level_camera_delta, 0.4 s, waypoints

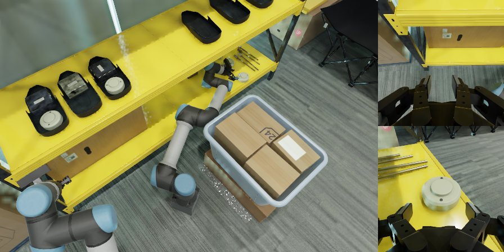R 365 1447 1349, 81 56 20, 26 -2 -97, 85. L -486 885 273, -31 87 39, 78 0 63, 35. Camera 1503, 0 86 52, 100 0 0

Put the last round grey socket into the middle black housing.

R505505502501499501501 L500500500501500501499
